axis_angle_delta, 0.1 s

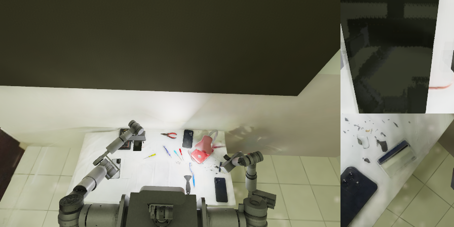R 379 -414 197, 32 3 -95, 62 -77 18, 80. L 593 244 23, 2 -1 -100, 3 -100 1, 79. Camera -80 -19 1435, 57 0 -82, 3 -100 2

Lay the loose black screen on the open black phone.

right position: 0.0 0.0 0.0
left position: 0.0 0.0 0.0; gripper: 8.0
